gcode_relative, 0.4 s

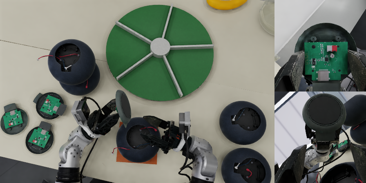R 278 -17 156, 14 96 26, 82 3 -57, 59. L 302 61 202, 51 -60 61, -81 -10 58, 56. Camera 140 -23 842, 32 7 -95, 21 -98 0

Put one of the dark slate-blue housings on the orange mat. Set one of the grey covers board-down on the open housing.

T1 G91 G1 X-0.4 Y-0.1 Z0.4 A-0.1 B0.3 C0.0 S59.7
T2 G91 G1 X-0.3 Y-0.7 Z0.5 A0.2 B0.0 C0.2 S39.5
